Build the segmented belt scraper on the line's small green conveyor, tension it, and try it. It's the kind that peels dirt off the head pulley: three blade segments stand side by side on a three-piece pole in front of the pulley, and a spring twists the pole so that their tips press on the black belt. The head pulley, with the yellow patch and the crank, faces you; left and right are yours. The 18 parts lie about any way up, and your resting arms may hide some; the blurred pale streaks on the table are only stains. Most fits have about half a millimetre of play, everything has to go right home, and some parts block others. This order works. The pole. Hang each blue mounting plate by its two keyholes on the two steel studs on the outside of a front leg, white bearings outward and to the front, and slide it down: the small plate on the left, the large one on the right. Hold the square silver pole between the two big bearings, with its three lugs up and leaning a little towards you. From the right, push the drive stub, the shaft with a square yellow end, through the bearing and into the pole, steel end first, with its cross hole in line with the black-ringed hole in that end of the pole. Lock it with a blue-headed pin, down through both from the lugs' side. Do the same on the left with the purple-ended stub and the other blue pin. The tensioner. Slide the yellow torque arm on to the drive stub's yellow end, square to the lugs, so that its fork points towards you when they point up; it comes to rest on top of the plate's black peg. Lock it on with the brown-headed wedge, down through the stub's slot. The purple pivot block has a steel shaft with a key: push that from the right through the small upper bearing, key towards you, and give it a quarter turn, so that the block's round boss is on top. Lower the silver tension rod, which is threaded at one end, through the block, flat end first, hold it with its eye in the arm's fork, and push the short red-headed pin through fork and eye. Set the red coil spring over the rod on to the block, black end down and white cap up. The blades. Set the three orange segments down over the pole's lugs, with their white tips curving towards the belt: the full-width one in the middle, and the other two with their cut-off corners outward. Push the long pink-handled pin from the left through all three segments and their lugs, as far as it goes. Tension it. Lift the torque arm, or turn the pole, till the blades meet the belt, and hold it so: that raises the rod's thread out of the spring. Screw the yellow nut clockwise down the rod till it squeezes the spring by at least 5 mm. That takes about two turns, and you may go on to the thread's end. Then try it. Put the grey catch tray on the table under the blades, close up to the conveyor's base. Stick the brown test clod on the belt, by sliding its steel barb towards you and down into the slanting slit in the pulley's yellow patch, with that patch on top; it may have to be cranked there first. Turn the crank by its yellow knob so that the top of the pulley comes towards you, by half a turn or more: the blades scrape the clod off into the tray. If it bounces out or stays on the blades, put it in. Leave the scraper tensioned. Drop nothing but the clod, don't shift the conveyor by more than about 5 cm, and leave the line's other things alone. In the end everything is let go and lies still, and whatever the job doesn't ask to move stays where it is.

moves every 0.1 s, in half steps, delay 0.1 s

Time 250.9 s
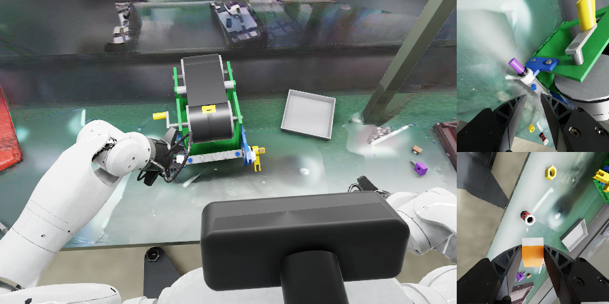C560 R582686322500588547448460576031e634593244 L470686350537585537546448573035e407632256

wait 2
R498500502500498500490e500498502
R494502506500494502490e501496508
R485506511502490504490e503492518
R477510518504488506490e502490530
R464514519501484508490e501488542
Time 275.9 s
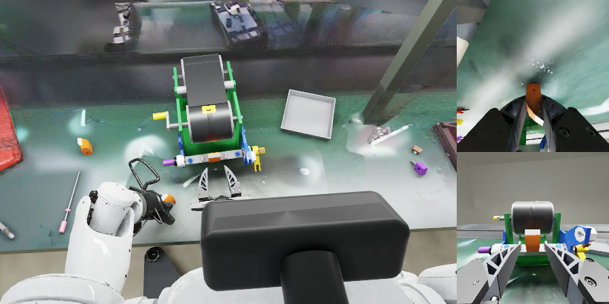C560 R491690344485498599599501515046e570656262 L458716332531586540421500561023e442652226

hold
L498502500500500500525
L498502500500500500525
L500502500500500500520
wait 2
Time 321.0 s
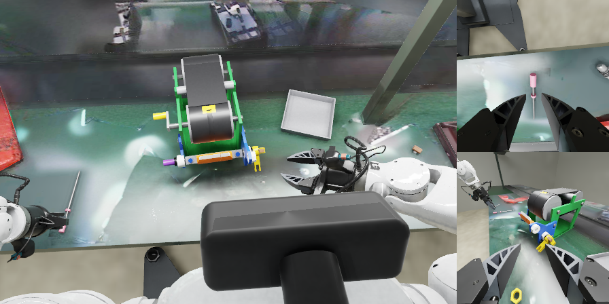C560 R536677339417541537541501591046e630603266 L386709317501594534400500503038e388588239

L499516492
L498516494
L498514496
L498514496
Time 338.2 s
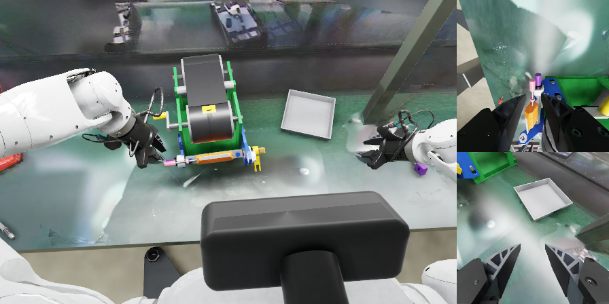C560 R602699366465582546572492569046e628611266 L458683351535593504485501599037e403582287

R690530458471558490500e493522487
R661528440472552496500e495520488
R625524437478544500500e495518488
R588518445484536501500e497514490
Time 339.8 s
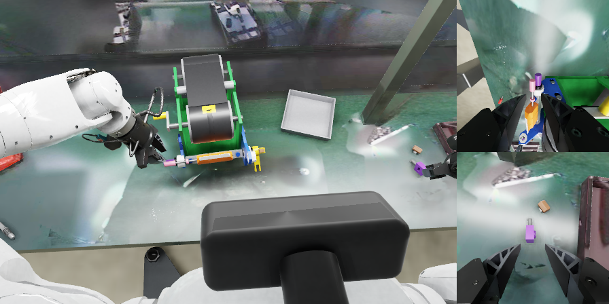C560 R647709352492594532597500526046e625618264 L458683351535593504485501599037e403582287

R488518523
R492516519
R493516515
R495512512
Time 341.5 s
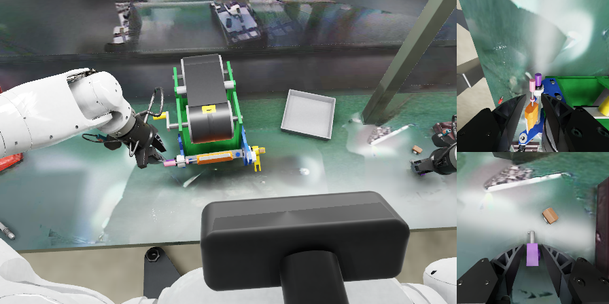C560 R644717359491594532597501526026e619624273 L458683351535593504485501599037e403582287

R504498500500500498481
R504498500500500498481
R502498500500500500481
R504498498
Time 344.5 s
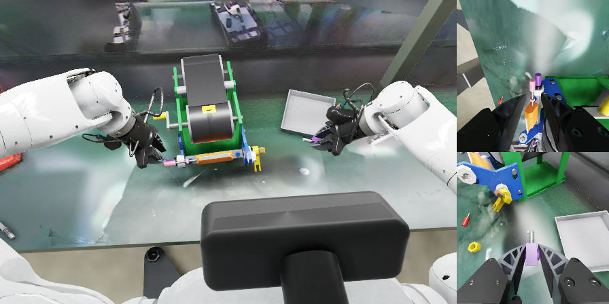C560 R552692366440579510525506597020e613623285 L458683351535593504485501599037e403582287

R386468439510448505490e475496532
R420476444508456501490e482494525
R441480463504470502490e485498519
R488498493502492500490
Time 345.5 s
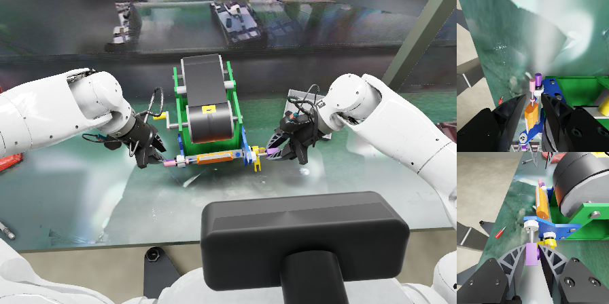C560 R527685353436576490485500599020e607623292 L458683351535593504485501599037e403582287

R490504497
R488500497
R486500499
R484500499
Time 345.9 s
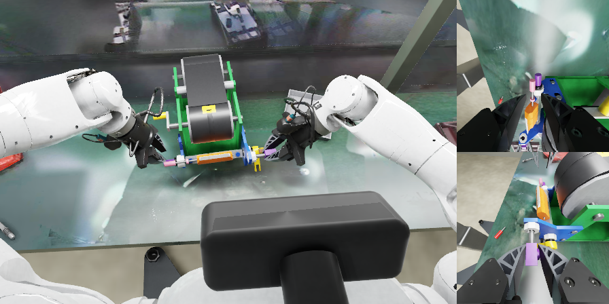C560 R525686353437577491484499599020e606623292 L458683351535593504485501599037e403582287

R490500499
R496498500
hold
hold
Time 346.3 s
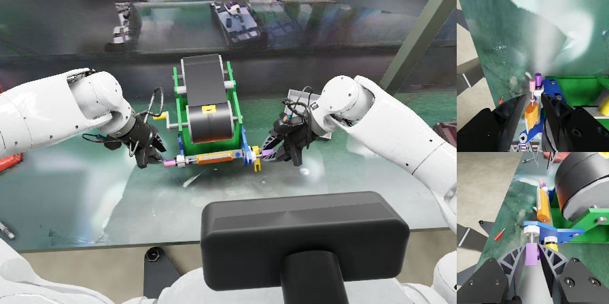C560 R523686353436577491484499599020e606624293 L458683351535593504485501599037e403582287

hold
R492498499
R486498499
R484498499
R484500499
R488500499
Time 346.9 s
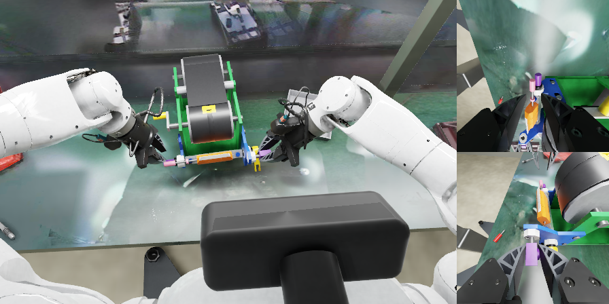C560 R521686353437577491484499599020e605624293 L458683351535593504485501599037e403582287

R488498499
R488498499
R488498499
R492500499
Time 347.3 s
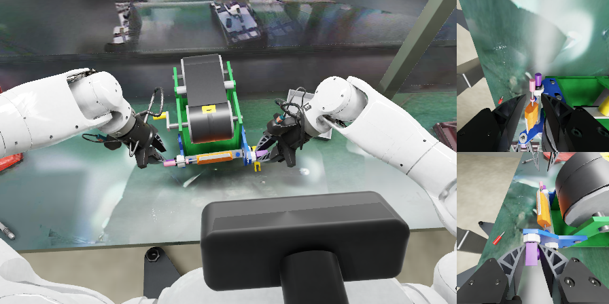C560 R519686352437577491484499599020e604624294 L458683351535593504485501599037e403582287

R496500502
hold
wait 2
R498498502516500501490
R498498502532500504490
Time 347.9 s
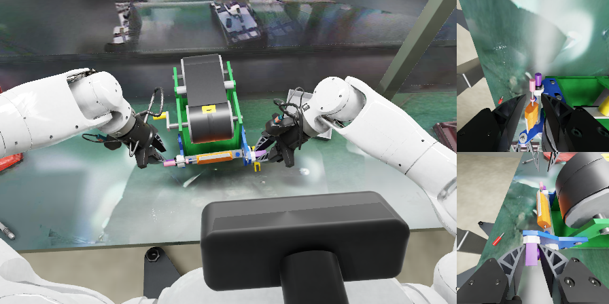C560 R518686352436577492484497599020e605624293 L458683351535593504485501599037e403582287

R502498502538502507490
R502498502536502507490
R500498502536500507490
R500498502538500507490
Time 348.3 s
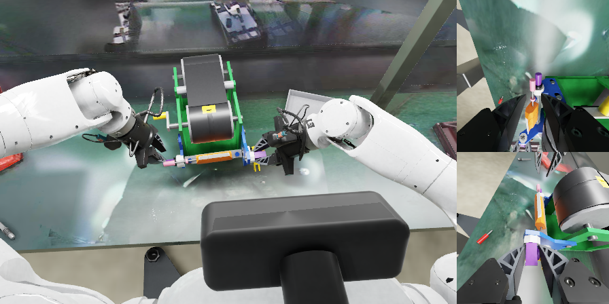C560 R518685353433574511485472595020e611625285 L458683351535593504485501599037e403582287

R500498502538500507490
R500498502536500507490
R500498502536502507490
R500498502538502507490
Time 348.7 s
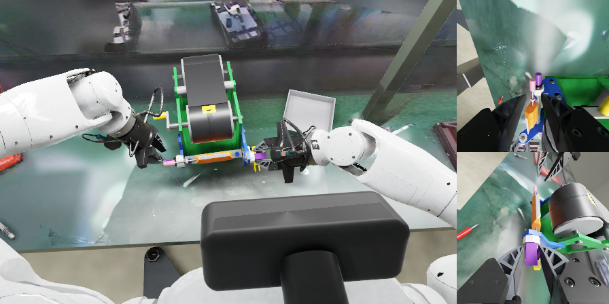C560 R518685353430565530486447584020e616624278 L458683351535593504485501599037e403582287

R500498504538500505490
R500498504536500505490
R500496502536502505490
R500496502538502507490
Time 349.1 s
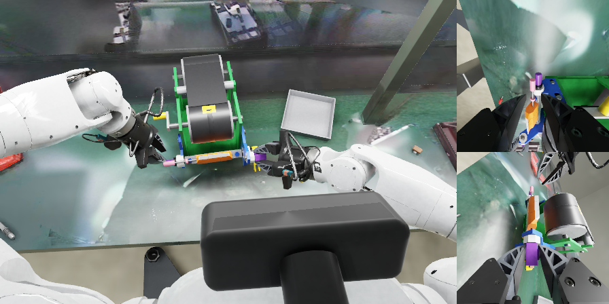C560 R518684354428552545489426567020e619624272 L458683351535593504485501599037e403582287

R500496502538500507490
R502496502536500505490
R500498502536502505490
R500498500536502507490
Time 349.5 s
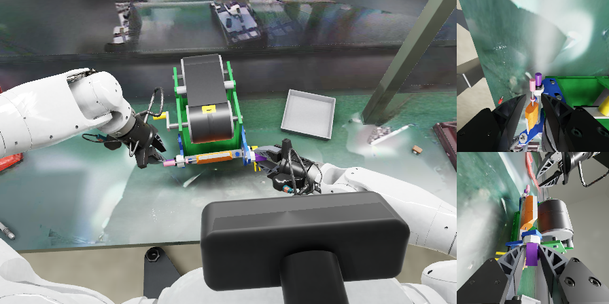C560 R518683354426535557492410544020e619626268 L458683351535593504485501599037e403582287

R500498500536500507490
R500498500536500507490
R498498500534500507490
R498498500534500507490
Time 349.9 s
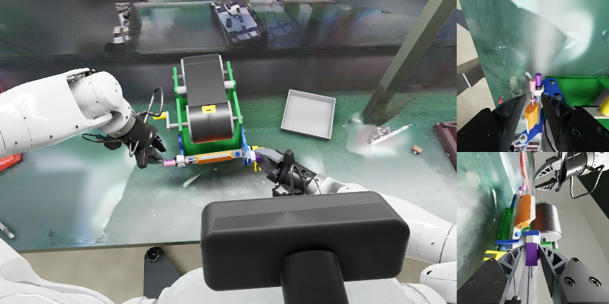C560 R518682354425515564496402518020e616631267 L458683351535593504485501599037e403582287

R498498500536502505490
R498498500536502505490
R498500500520500504490
hold
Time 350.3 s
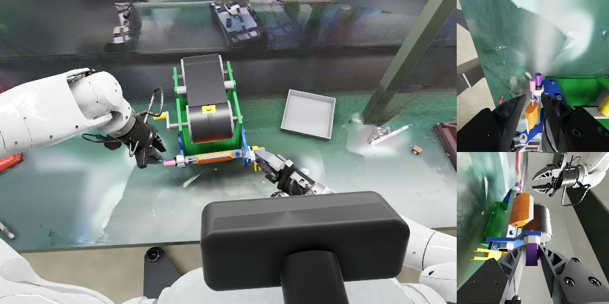C560 R518682354425497566499400494020e611636266 L458683351535593504485501599037e403582287

hold
hold
R500500500500500500525
R500500500500500500525
R500500500500500500520
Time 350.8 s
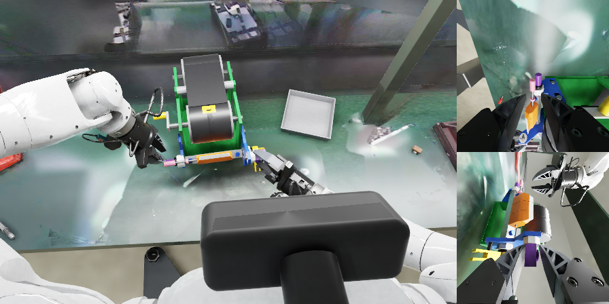C560 R518682354425496566499400493032e611636266 L458683351535593504485501599037e403582287

hold
hold
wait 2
R513500493
R521502484
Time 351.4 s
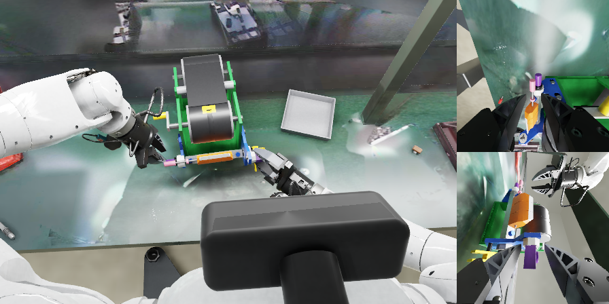C560 R518682353425496566500400493043e611636266 L458683351535593504485501599037e403582287

R528504478
R524502480
R521502484
R517502485
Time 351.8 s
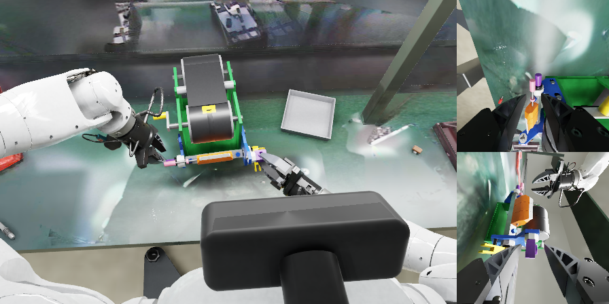C560 R522682350425496565499400493043e614634264 L458683351535593504485501599037e403582287

R515502489
R513502491
R513500491
R511502491
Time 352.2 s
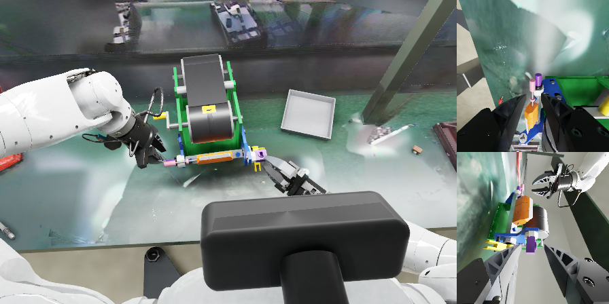C560 R525682348425496566499400493043e615633263 L458683351535593504485501599037e403582287

R511502491
R509502493
R506502496
R502500498
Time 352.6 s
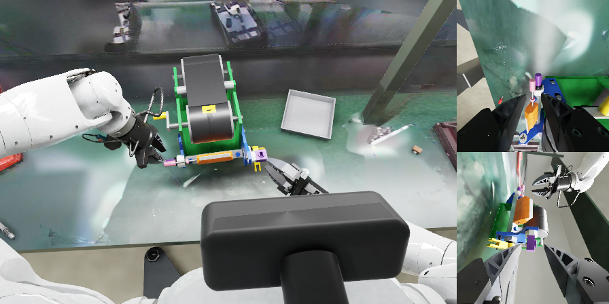C560 R526682347425496566499400493043e616632262 L458683351535593504485501599037e403582287

hold
hold
R502502498
R502502498
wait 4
R504500502498502502500e500500498
R513500509490506505500e506494496
R523500516477510506500e515486493
R531500518467510510500e521476490
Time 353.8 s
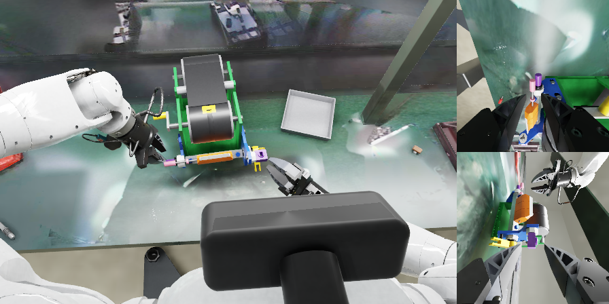C560 R528683347427498568502400500043e617631262 L458683351535593504485501599037e403582287

R531496512461510513500e525472488
R528492506459510517500e527466486
R516486495456506519500e527464488
R505484484454502521500e525462488
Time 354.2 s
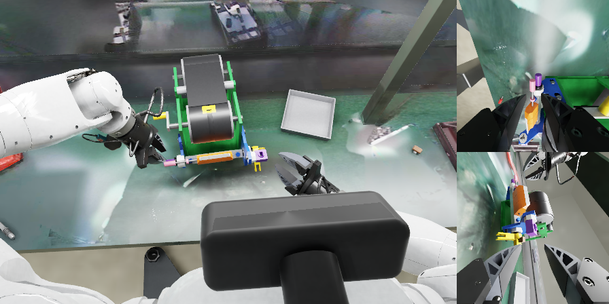C560 R534683349432512572513405529043e622625259 L458683351535593504485501599037e403582287

R496476476458498521500e523462488
R488472469464494519500e521464492
R486470471471494518500e517468493
R486474477477494514500e512476495
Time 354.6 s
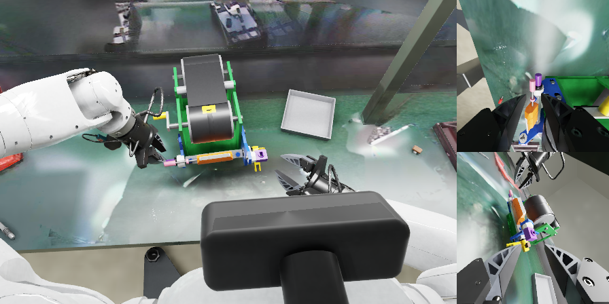C560 R533679344428523566526421556043e626618257 L458683351535593504485501599037e403582287

R489482485487496509500e506486496
R496490496e502494500
hold
hold
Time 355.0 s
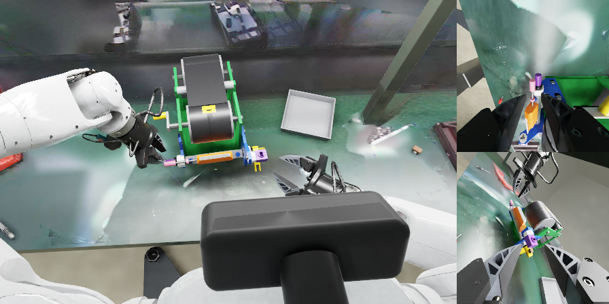C560 R531677341426524562529427562043e628616257 L458683351535593504485501599037e403582287

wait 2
R502502502498500500500e500500500
R510510507488504499500e500498500
R519520515478508500500e500498498
R525526518468510504500e500498498
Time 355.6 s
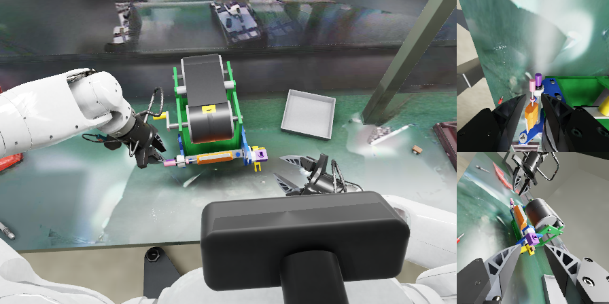C560 R532678342427528562530432567043e628615257 L458683351535593504485501599037e403582287

R529528514461510507500e500498496
R525520508457510511500e502498496
R520512502453508514500e502498496
R512498497454506519500e502498496
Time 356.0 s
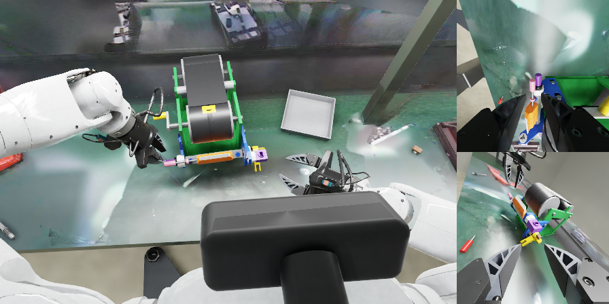C560 R537684343428541556539457582043e628615256 L458683351535593504485501599037e403582287

R504486494458504523500e502498496
R499476490464502525500e502498496
R497470492470500524500e502498496
R496472494479498518500e502498498
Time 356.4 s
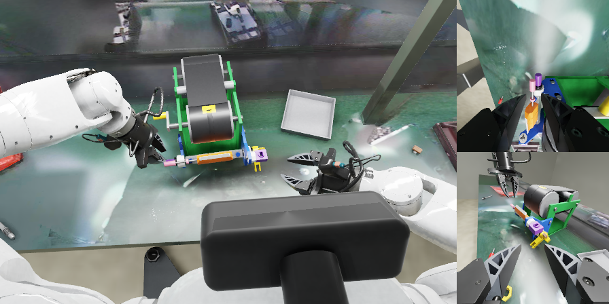C560 R536680341421543544544491589043e628614256 L458683351535593504485501599037e403582287

R498480498489500511500e500498498
R502494500e500498498
hold
hold
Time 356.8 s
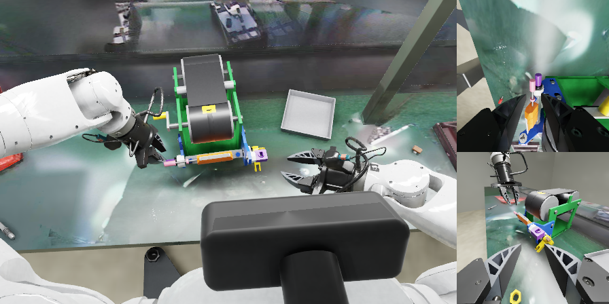C560 R536677340418540541545501590043e628614255 L458683351535593504485501599037e403582287

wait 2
L500500500500498498500e498500498
L496500506502492494500e495500492
L489502513505482490500e487500483
L481500519507472485500e482502475
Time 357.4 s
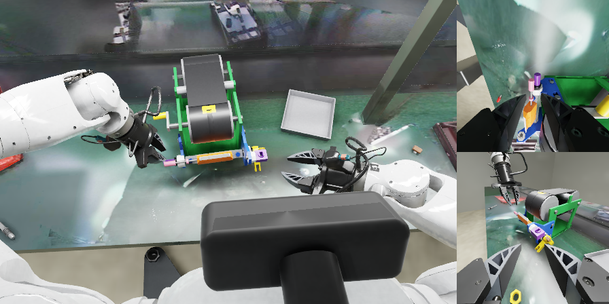C560 R536677340418540540544501590043e628614255 L457683353538592507481501598037e402582286

L470500526509464481500e477502466
L453500533512456479500e475502460
L435498537514446479500e473502454
L411498539516436479500e472504446
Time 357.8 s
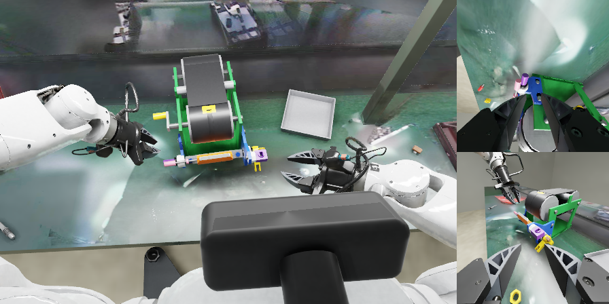C560 R536677340418540540545501590043e628614255 L451683359546585526454498589037e397582279

L389500538516428479500e473506440
L362504528513422481500e475508438
L337512512511416485500e477508434
L316520488509410487500e479510432
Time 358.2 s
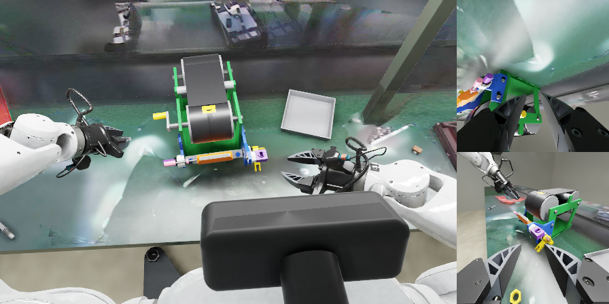C560 R536677340418540540545501590043e628614255 L426683367535574558414499552037e392583268

L305530457505406490500e483510431
L301542425501406492500e485512433
L312548393496408494500e489512435
L326556364490412495500e493512437
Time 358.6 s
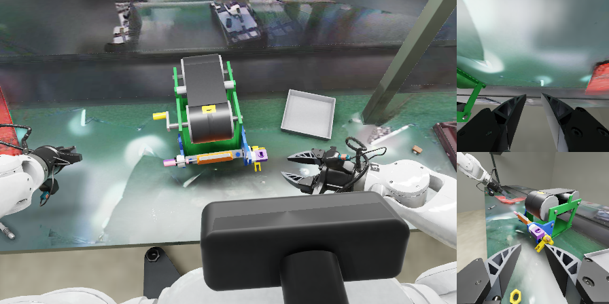C560 R536677340418540540545501590043e628614255 L386689357494570571401505486037e389586254

L355556353488420495500e496512442
L383554347486428495500e498512450
L413554347484436497500e501510456
L440546363484448497500e501508466
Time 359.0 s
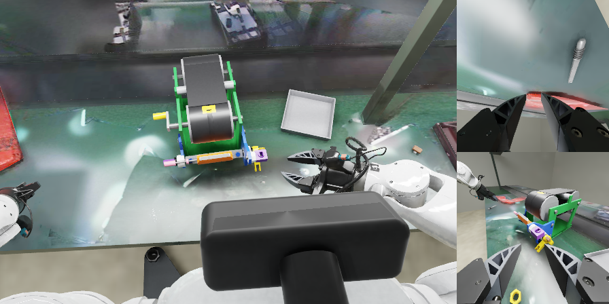C560 R536677340418540540545501590043e628614255 L357700328460576551424504435037e388588244

L466532399488464497500e502508472
L482512448496478498500e502506480
L495502486500492498500e501502492
hold
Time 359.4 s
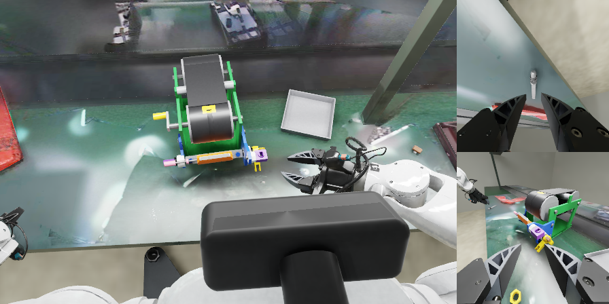C560 R536677340418540540545501590043e628614255 L350706310451580535441500419037e388589239

hold
hold
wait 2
L502510500
L502520500
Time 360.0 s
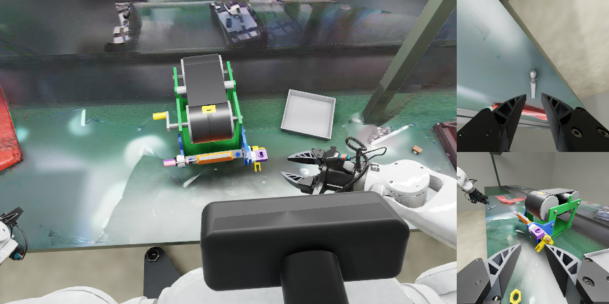C560 R536677340418540540545501590043e628614255 L350706310451580535442501419037e388589240

L500524498
L500522496
L500520496
L500516496
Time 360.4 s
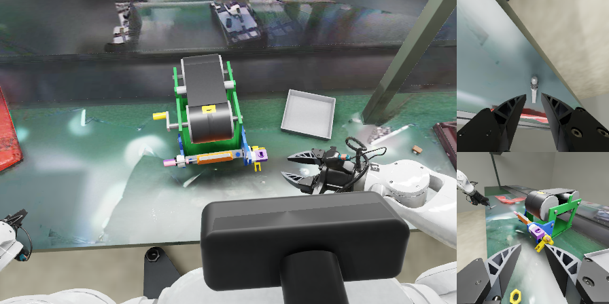C560 R536677340418540540545501590043e628614255 L351710310452580536442501419037e388588247

L498516498
L496514500
L496512500
L496510502
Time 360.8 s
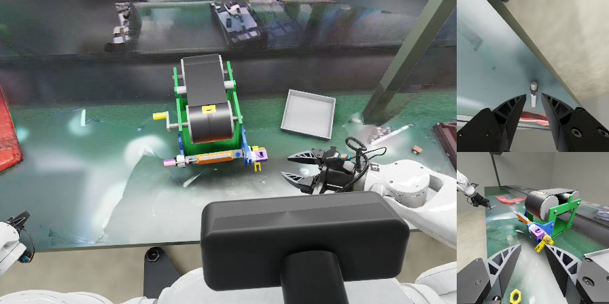C560 R536677340418540540545501590043e628614255 L351713310452580535442501419037e389588253

L496510502
L496510502502502502500
L496510502
L498508500
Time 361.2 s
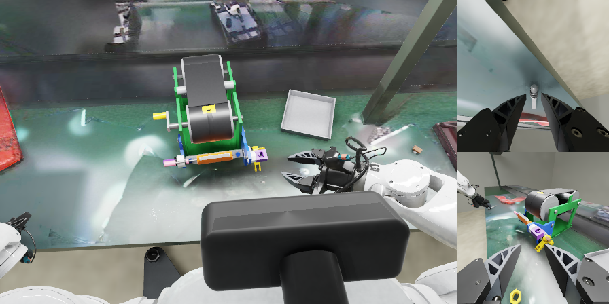C560 R536677340418540540545501590043e628614255 L350715310451580536441501419037e389589256

L496506504
L494506506
L494506506
L494506504
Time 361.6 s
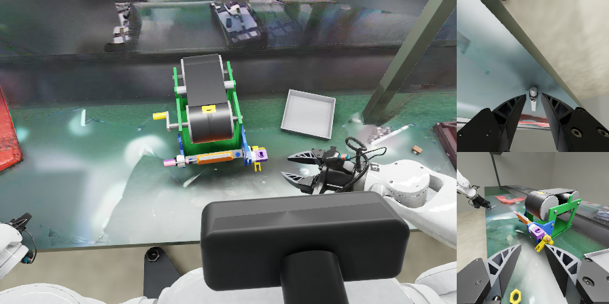C560 R536677340418540540545501590043e628614255 L349717310451580536441501419037e390589258

L494508504
L494508506
L496506504
hold
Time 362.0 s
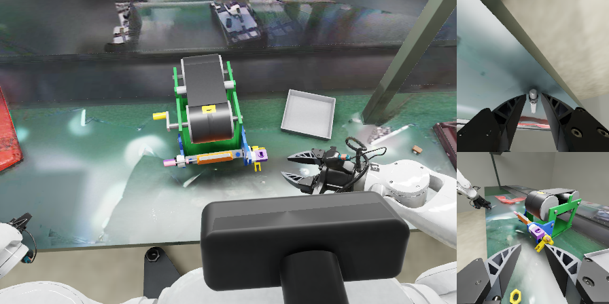C560 R536677340418540540545501590043e628614255 L349718311451580536441501419037e390590260

hold
L498498504
L498498504
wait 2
L500498502500500500463
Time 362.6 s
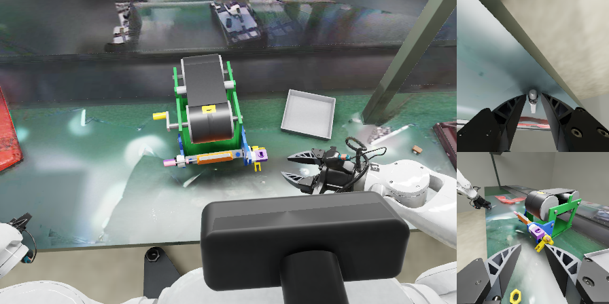C560 R536677340418540540545501590043e628614255 L348718311451579536441501419037e390591261

L500498502500500500463
L500500500500500500477
L500500498500500500484
L500500498500500500484
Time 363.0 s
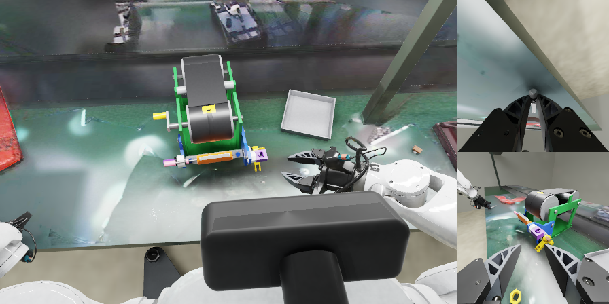C560 R536677340418540540545501590043e628614255 L348718311451579536441501419016e390590260

L500500498500500500484
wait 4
L500488500
L500476500
L498470500
L498476502
L500476502
